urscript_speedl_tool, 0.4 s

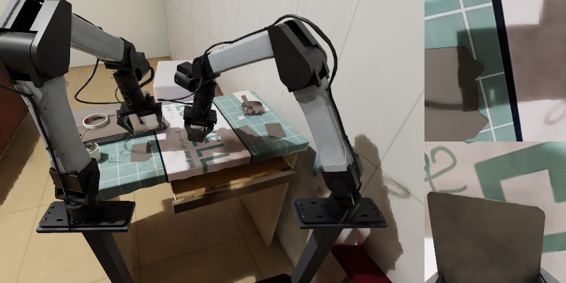R -50 466 626, -20 98 0, 98 20 5, 45. L -209 439 631, 17 98 3, 97 -17 17, 91. Camera 521, 0 62 79, 100 -1 0

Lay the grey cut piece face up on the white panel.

speedl(in_tool([-0.012, -0.008, 0.035, -0.21, 0.01, -0.01]), a=5) # right
rq_move(150) # right
speedl(in_tool([-0.016, -0.032, 0.012, 0.22, 0.02, -0.01]), a=5) # left
rq_move(19) # left
